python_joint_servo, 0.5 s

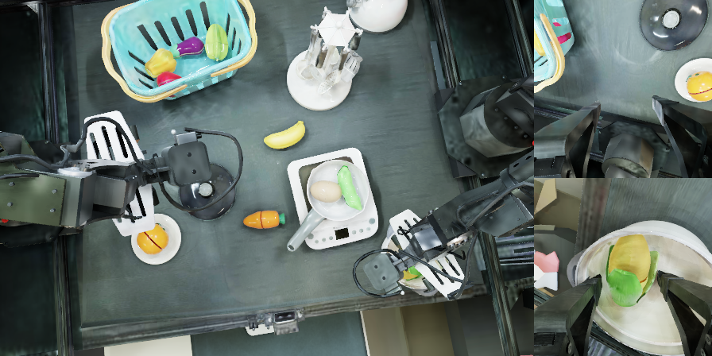R joints 35 4 43 33 40 -7, -246 -266 34, -36 -11 -92, 88 29 -38, 55. L joints -17 -9 19 17 86 -24, -13 190 201, 30 2 -95, -95 -9 -30, 51. Camera -132 11 712, 14 -2 -99, -14 -99 0
right.servo_j([0.619, 0.062, 0.745, 0.579, 0.695, -0.126])
right.gripper.move(0.055)
left.servo_j([-0.288, -0.154, 0.335, 0.293, 1.492, -0.421])
left.gripper.move(0.051)

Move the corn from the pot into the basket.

right.servo_j([0.628, 0.068, 0.752, 0.582, 0.687, -0.132])
right.gripper.move(0.000)
left.servo_j([-0.288, -0.154, 0.333, 0.293, 1.492, -0.421])
left.gripper.move(0.052)
